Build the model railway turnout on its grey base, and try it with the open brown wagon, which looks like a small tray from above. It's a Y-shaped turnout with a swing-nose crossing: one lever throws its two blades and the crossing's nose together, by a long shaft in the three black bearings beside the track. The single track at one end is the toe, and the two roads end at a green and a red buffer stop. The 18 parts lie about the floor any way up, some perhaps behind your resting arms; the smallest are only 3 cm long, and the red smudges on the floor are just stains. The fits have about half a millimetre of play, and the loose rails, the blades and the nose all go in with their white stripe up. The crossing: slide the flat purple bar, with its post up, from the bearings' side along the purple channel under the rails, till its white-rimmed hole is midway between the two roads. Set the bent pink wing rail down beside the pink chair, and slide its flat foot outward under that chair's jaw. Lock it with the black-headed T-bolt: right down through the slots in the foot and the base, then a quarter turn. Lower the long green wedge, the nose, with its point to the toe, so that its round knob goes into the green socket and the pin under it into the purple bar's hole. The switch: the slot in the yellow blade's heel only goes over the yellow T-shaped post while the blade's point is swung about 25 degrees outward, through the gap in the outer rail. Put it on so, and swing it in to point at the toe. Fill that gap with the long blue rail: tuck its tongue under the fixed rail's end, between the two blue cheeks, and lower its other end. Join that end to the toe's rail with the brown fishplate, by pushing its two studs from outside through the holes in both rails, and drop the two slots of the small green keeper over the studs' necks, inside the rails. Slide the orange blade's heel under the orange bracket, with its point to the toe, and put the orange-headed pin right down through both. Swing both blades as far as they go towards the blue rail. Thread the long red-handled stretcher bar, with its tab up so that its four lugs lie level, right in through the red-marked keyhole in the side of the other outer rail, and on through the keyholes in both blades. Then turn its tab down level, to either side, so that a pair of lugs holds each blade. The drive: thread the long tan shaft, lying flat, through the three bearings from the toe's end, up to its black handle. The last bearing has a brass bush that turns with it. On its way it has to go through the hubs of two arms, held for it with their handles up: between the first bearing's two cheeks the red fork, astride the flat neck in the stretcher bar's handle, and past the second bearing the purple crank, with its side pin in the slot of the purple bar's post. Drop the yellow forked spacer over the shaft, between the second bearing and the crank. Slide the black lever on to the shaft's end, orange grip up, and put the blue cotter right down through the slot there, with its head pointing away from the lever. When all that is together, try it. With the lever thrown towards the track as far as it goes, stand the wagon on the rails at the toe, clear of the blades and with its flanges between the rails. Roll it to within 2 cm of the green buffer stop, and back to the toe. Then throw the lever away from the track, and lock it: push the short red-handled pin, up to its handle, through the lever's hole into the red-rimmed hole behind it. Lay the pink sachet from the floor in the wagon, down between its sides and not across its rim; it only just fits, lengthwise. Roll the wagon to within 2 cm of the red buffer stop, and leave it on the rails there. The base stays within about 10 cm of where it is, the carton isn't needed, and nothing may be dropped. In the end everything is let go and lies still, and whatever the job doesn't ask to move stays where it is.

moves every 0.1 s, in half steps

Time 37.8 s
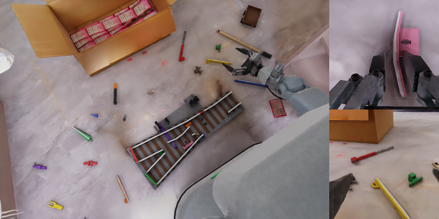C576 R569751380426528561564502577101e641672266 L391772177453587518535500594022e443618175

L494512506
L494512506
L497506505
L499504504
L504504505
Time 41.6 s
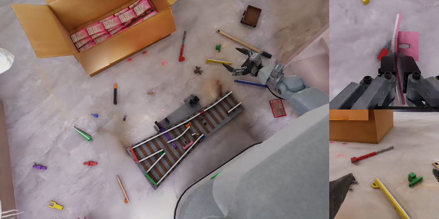C576 R569751380426528561564502577101e641672266 L419752199469586540579500561006e440597173

L560482551501522498495
L541486536501514498495
L539488539501512498495
L547488545500518500495
L558486557503520499495
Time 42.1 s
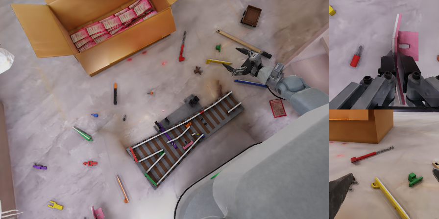C576 R569751380426528561564502577101e641672266 L431750208476586544588500547006e440595173

L539488539503512499495
L539490539503512499495
L546490547500518500495
L558488557501520498495
L539488542503512499495
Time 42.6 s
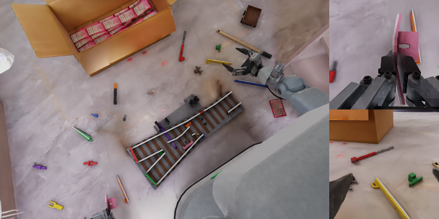C576 R569751380426528561564502577101e641672266 L442749218483586547594500534006e440594173

L539492539503512499495
L549494546501518498495
L561492561502520497495
L540492545503512499495
L541494543503512499495
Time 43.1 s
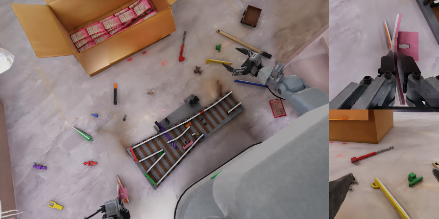C576 R569751380426528561564502577101e641672266 L452748228489586549598500521006e440596173

L550496547501516498495
L561494561504518498495
L540494545503512499495
L541496543501512498495
L548496550501518498495
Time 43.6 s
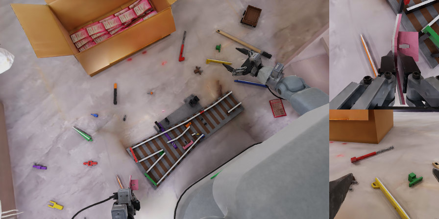C576 R569751380426528561564502577101e641672266 L463748237496587550600500507006e440600174

L560494563504520498495
L539494542503512499495e507520493
L542496542503514499495e508524491
L552500545501518498495
L563500558501520498495
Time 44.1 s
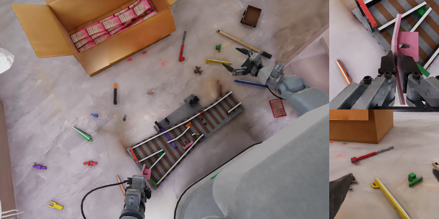C576 R569751380426528561564502577101e641672266 L475749248504587550600500491006e441607173

L539496542503514499495
L540496545504514498495
L546502547501518498495
L556502560503522499495
L537498543503514499495
